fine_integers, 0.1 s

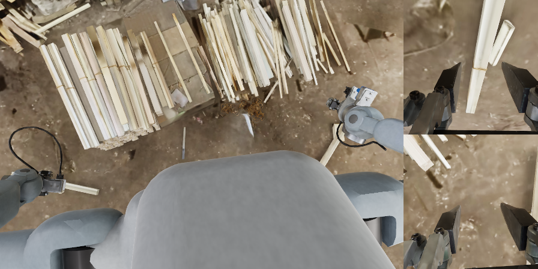R 311 -531 187, 41 -23 -88, -50 -87 -1, 46. L 154 637 95, 6 27 -96, -98 20 -1, 43. Camera 96 22 1206, 15 -2 -99, -13 -99 0
31062,-53116,18725,28366,-7619,7179,4589,15447,63676,9532,-18481,22505,2530,4338

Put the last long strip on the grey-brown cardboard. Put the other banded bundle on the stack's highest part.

27476,-59461,16729,27725,-8657,6936,4902,16542,69836,7239,-16858,23051,2845,4694
